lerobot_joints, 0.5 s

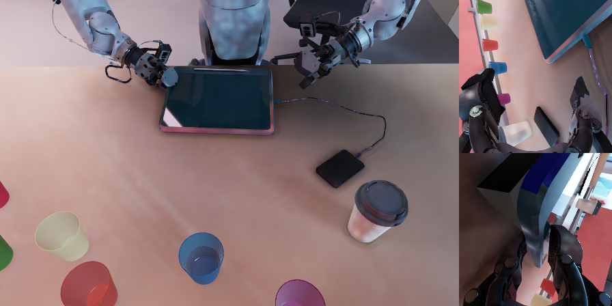R joints -104 -25 55 -103 -159 18 -19, 228 -171 23, 36 80 -48, 12 47 88, 26. L joints 72 -18 -35 -107 122 3 26, 318 181 115, 35 -81 -47, -46 29 -84, 84. Camera 966 4 597, -64 -1 -77, 0 100 -1
{"right_j1.pos": -103.9, "right_j2.pos": -24.7, "right_j3.pos": 54.8, "right_j4.pos": -102.5, "right_j5.pos": -159.3, "right_j6.pos": 18.4, "right_j7.pos": -19.0, "right_grip.pos": 22, "left_j1.pos": 71.8, "left_j2.pos": -17.5, "left_j3.pos": -35.0, "left_j4.pos": -106.6, "left_j5.pos": 122.4, "left_j6.pos": 3.4, "left_j7.pos": 25.6, "left_grip.pos": 70}

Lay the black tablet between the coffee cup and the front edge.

{"right_j1.pos": -103.9, "right_j2.pos": -24.7, "right_j3.pos": 54.8, "right_j4.pos": -102.5, "right_j5.pos": -159.3, "right_j6.pos": 18.4, "right_j7.pos": -19.0, "right_grip.pos": 0, "left_j1.pos": 76.0, "left_j2.pos": -20.8, "left_j3.pos": -29.2, "left_j4.pos": -104.4, "left_j5.pos": 149.5, "left_j6.pos": 20.3, "left_j7.pos": 25.3, "left_grip.pos": 70}
